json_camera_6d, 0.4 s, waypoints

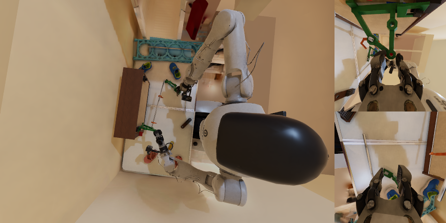R 99 -136 1057, -31 49 81, -95 -17 -26, 37. L -76 145 941, -38 -92 7, -8 -4 -100, 25. Camera 1189, 0 -4 -100
{"right": {"position": [0.099, -0.136, 1.057], "rotation": [-0.012, 0.853, -0.522, -0.951, -0.171, -0.257], "gripper": 0.037}, "left": {"position": [-0.076, 0.145, 0.941], "rotation": [-0.921, 0.385, 0.058, -0.080, -0.041, -0.996], "gripper": 0.025}}

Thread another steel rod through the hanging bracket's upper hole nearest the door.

{"right": {"position": [0.132, -0.167, 1.087], "rotation": [-0.041, 0.862, -0.505, -0.981, -0.130, -0.141], "gripper": 0.038}, "left": {"position": [-0.076, 0.145, 0.941], "rotation": [-0.921, 0.386, 0.058, -0.080, -0.041, -0.996], "gripper": 0.012}}
